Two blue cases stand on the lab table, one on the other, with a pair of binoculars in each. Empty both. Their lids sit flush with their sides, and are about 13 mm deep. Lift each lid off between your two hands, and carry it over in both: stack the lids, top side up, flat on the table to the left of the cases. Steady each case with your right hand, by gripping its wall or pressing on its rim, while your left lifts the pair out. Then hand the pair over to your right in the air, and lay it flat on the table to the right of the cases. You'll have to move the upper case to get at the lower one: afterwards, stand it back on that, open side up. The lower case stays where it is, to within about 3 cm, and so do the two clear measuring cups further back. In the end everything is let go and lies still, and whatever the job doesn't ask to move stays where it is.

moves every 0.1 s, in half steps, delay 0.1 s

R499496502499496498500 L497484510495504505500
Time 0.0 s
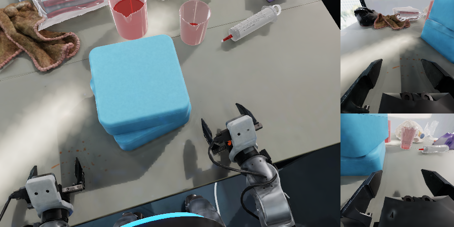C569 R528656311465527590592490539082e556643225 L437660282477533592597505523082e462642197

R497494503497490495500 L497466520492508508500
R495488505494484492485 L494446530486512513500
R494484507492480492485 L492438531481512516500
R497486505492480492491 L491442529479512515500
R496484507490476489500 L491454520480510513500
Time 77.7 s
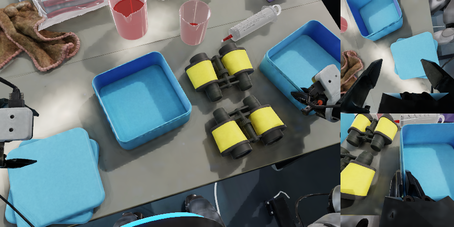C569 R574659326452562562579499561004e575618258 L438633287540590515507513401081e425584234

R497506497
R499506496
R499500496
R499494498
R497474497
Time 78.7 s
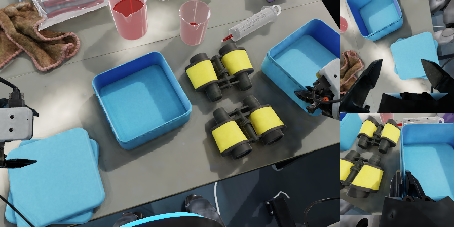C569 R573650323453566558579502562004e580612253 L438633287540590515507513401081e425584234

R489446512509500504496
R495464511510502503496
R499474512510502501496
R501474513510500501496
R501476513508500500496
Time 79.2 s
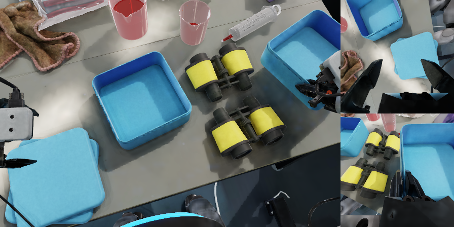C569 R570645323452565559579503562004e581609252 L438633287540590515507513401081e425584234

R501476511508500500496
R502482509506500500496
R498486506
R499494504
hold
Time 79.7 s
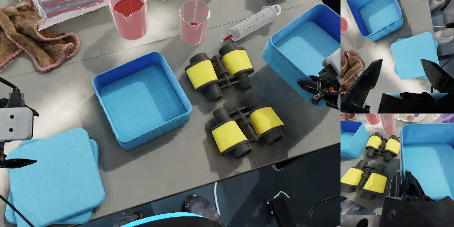C569 R571642324451563561579501562004e581608252 L438633287540590515507513401081e425584234

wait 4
R487496495500494500496
R472494487500488500496
R446490476500476500496
R430486467500468500496
R437488471500472500496
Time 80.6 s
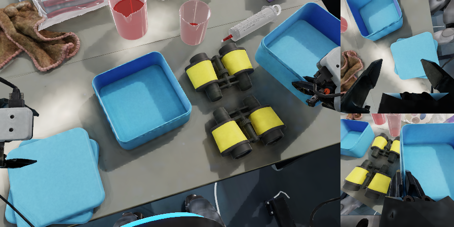C569 R565641322447563557573500568004e582608251 L438633287540590515507513401081e425584234

R436488469501472502496
R432492466499470502496
R437492465499470502496
R435492463500470500496
R432496458500468500496
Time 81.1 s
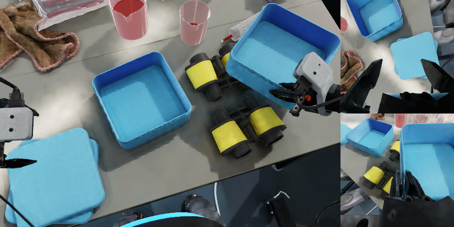C569 R552638315435562544556500583004e582606250 L438633287540590515507513401081e425584234

R437496463499470502496
R435496464499470502496
R430498461499468502496
R435498463500470500496
R434504468498470499496
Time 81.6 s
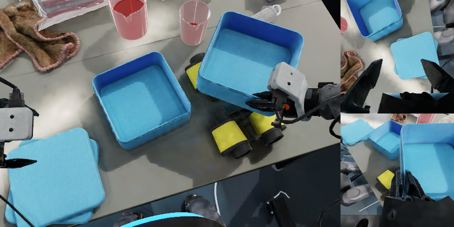C569 R537636308427562528535499594004e582606251 L438633287540590515507513401081e425584234

R428508473496468499496
R436512477496472499496
R435522479494472498496
R430524482495470497496
R434520485497470497496
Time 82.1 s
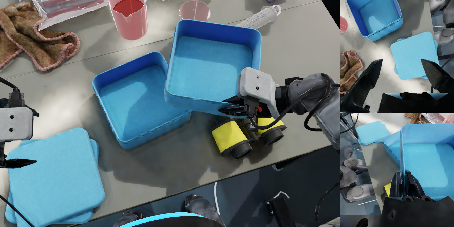C569 R522635304421560512513498599004e578608258 L438633287540590515507513401081e425584234

R436524485495470495496
R433526487495470497496
R435520489497472497496
R445522488497476495496
R454520488499478496496
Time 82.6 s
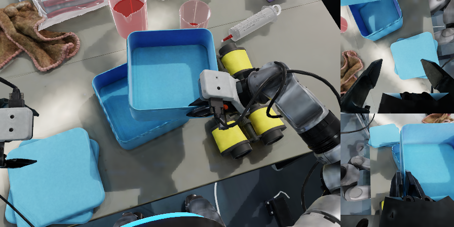C569 R507637302421561493490498599004e570612268 L438633287540590515507513401081e425584234

R456518486499480498496
R463514490499484498496
R467510491501486498496
R475506493500490500496
R479506493500490500496
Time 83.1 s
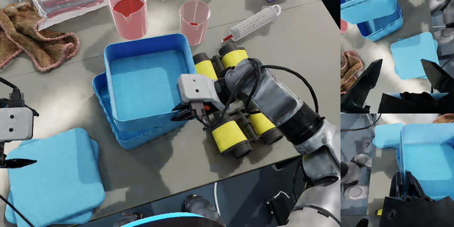C569 R500639300423562483479500598004e564614273 L438633287540590515507513401081e425584234

R479504493502490501496
R475504492502490501496
R475504492502490501496
R475504492502490501496
R481504493502492501496
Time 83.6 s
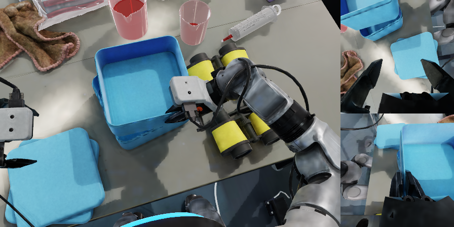C569 R497641299424562480474500597004e562615274 L438633287540590515507513401081e425584234

R487502495502494501496
R490500497
R488498497
R488498497
R489498495
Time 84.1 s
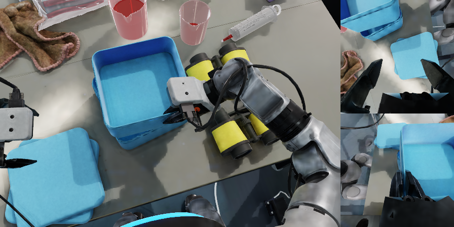C569 R496641299424562479472500596004e561615275 L438633287540590515507513401081e425584234

R495498497
R497498497
hold
hold
hold
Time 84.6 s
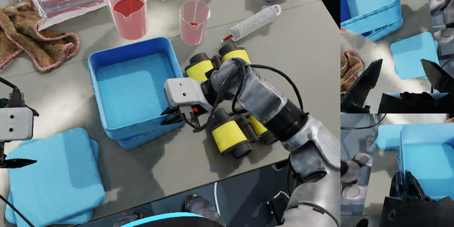C569 R495641298424562477471499596004e560616275 L438633287540590515507513401081e425584234

hold
R499502502
R499502504
R498506506
R500510508
R500512506
R501514504
R501512502
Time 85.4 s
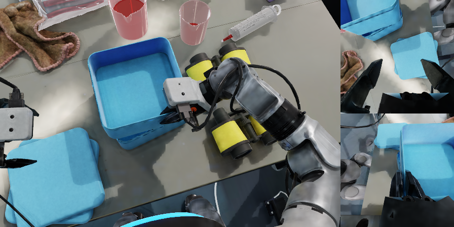C569 R494642299425562477471499596004e559616275 L438633287540590515507513401081e425584234

R502512501
R502502501
R502490501
R504462501498502499518
R506438502500502500518
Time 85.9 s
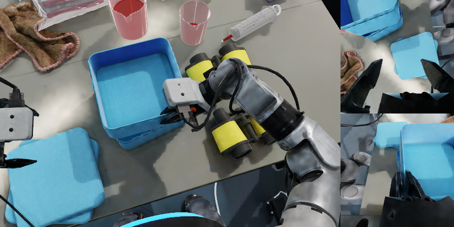C569 R494641300425562478471498596008e560615275 L438633287540590515507513401081e425584234

R518420501498510501540
R532422498494518500540
R548422500492530500540
R556424500492536500532
R549440500493534502519
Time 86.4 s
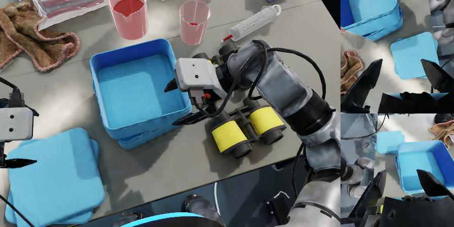C569 R500625301423563487482498598068e564608275 L438633287540590515507513401081e425584234

R538458497493526502507
R519480497493514502500
R512494501494508500500
R506504502494504498500
R506506502
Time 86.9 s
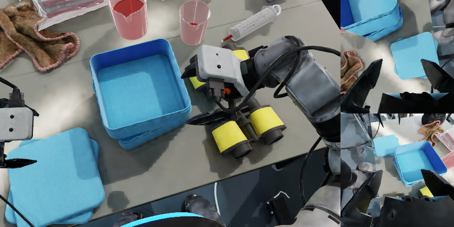C569 R506618301421562496494499600081e569603272 L438633287540590515507513401081e425584234

R506506502
R506506502
R506506502
R504504501
R502504501
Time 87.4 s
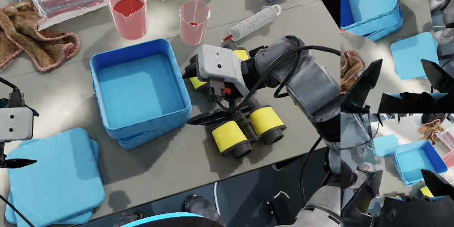C569 R506618301422562496495500600081e569603272 L438633287540590515507513401081e425584234

hold
hold
hold
hold
hold
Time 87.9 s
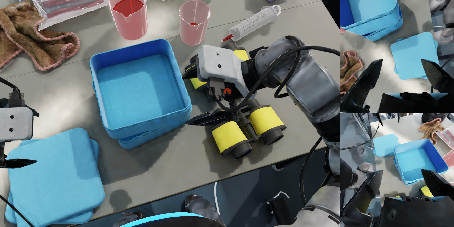C569 R506618301422562496496501600081e569603271 L438633287540590515507513401081e425584234

hold
hold
hold
hold
hold
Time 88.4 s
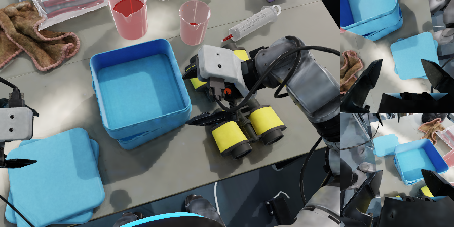C569 R506618301422562496496501600081e569603271 L438633287540590515507513401081e425584234

hold
hold
hold
hold
hold
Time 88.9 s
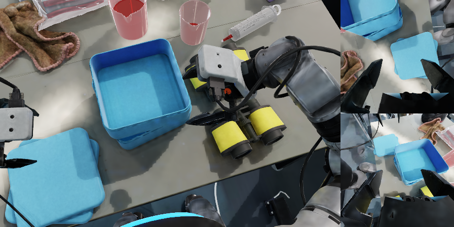C569 R506618301422562496496501600081e569603271 L438633287540590515507513401081e425584234

done
